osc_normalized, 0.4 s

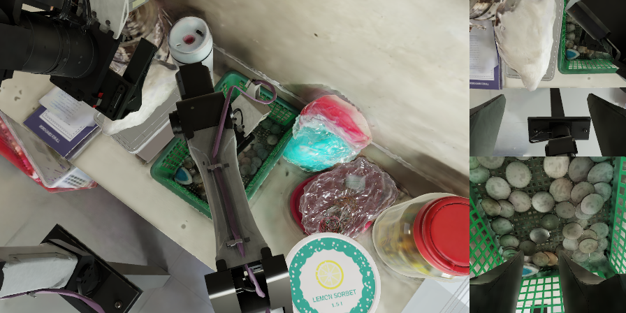R 328 157 53, 23 -3 -97, -18 -98 -1, 37. L 276 275 320, 49 -1 -87, 0 -100 1, 87. Camera 169 -12 795, 24 18 -95, 57 -82 -1

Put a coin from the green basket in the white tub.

[0.003, 0.001, -0.003, -0.001, 0.011, 0.000, 0.19, 0.000, 0.000, 0.000, 0.000, 0.000, 0.000, -1.00]
